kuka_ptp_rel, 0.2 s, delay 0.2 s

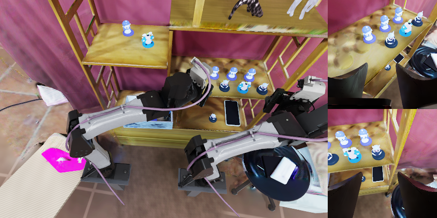R joints -73 66 83 -46 -63 -25, 212 -433 385, 97 -12 -21, -13 -99 -1, 71. L joints -63 87 86 -9 -18 -3, 261 -175 365, 70 -69 -16, -70 -71 -1, 59. Camera -196 -47 900, 54 3 -84, 8 -100 1

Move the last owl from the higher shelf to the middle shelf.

R: GRIP(71.6)
L: PTP_REL {A1 1.35, A2 -4.22, A3 0.55, A4 -4.22, A5 2.63, A6 0.27}
L: GRIP(59.5)
